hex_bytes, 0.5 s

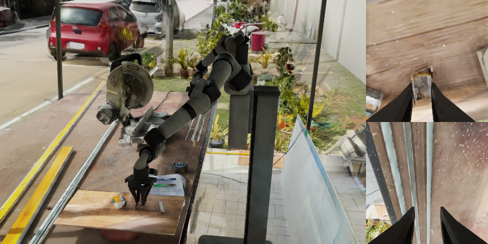R 75 724 2387, 1 99 14, -99 -1 14, 29. L -156 751 1200, -4 99 -17, 95 -2 -32, 20. Camera 853, 0 34 94, 100 0 0

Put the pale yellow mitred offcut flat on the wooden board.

800800800800800800AB07F87F6800801801803FFF
